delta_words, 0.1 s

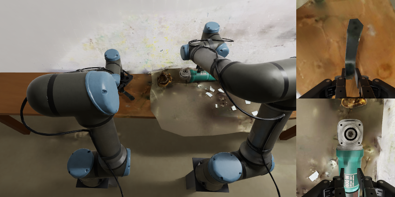R 317 844 744, 1 100 1, -4 -1 100, 30. L -190 909 633, 0 100 0, -57 0 -82, 23. Camera 953, -1 85 53, 100 1 0

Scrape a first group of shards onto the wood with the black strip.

R right 0 close 1 L up 2 away 1 tipaway 0 close 23
